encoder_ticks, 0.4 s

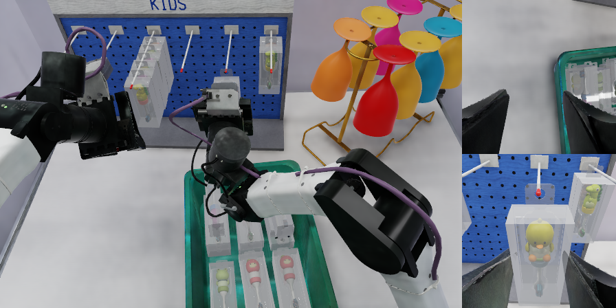R joints 51 124 78 66 52 -18, 453 37 242, 97 -4 23, -5 -100 2, 48. L joints -8 77 76 -44 5 -17, 339 227 240, 67 -19 -72, 1 -96 27, 59. Camera -122 -4 751, 65 5 -76, 2 -100 -4
2624,3458,2937,2803,2635,1847,48,1960,2923,2909,1544,2106,1850,59

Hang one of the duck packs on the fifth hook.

2618,3468,2948,2799,2626,1850,35,1960,2923,2909,1544,2106,1850,59
